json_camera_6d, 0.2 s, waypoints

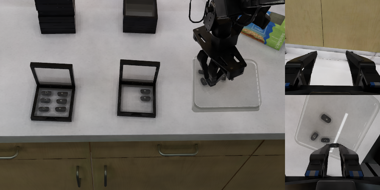R 163 -40 836, 5 62 78, 43 69 -58, 20. L -384 -83 272, -26 -87 42, 96 -17 24, 65. Camera 701, 9 -55 -83
{"right": {"position": [0.163, -0.040, 0.836], "rotation": [0.902, -0.367, 0.229, 0.429, 0.693, -0.579], "gripper": 0.020}, "left": {"position": [-0.384, -0.083, 0.272], "rotation": [0.132, -0.468, -0.874, 0.956, -0.175, 0.237], "gripper": 0.065}}

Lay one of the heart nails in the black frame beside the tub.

{"right": {"position": [0.065, 0.000, 0.788], "rotation": [0.450, -0.857, 0.250, 0.873, 0.364, -0.323], "gripper": 0.015}, "left": {"position": [-0.384, -0.083, 0.271], "rotation": [0.135, -0.468, -0.874, 0.955, -0.173, 0.240], "gripper": 0.065}}
